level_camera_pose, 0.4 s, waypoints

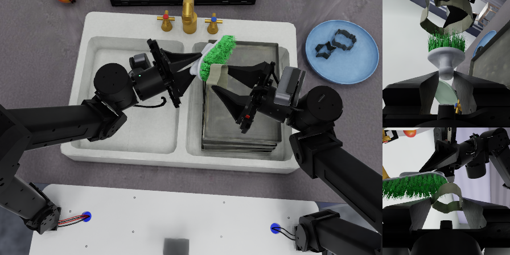R 64 574 288, -90 -8 43, -40 -24 -89, 52. L 19 609 348, 90 -8 43, 26 89 -38, 23. Camera 816, 1 95 31, 100 -1 0
R516643322410492543460476411052 L505652337590492543526589462023

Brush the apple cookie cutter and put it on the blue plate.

R516644322410492542461476411011 L503652331589495545524590463000
